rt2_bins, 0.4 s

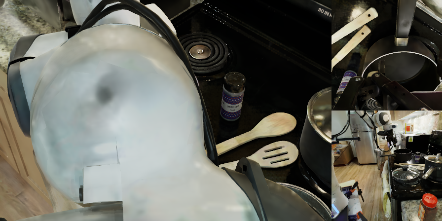R 579 258 185, 24 2 -97, -9 100 0, 75. Camera 28 8 832, 64 21 -74, 32 -95 0

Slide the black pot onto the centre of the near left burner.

0 116 127 75 127 139 128 39
